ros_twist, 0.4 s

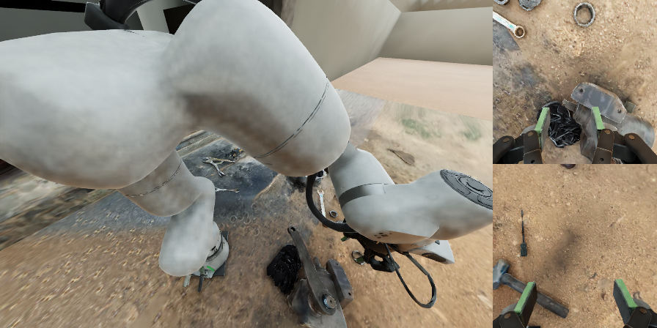R 302 -493 403, 46 0 -89, 1 -100 0, 91. L 490 217 217, 7 5 -100, 32 -95 -3, 54. Camera 151 81 714, 0 73 -69, 100 0 0

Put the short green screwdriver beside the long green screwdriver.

right_twist: {linear: {x: 0.000, y: 0.000, z: 0.000}, angular: {x: 0.00, y: 0.00, z: 0.00}}
right_gripper: {position: 0.091}
left_twist: {linear: {x: -0.009, y: 0.123, z: 0.007}, angular: {x: 0.00, y: -0.02, z: 0.05}}
left_gripper: {position: 0.054}
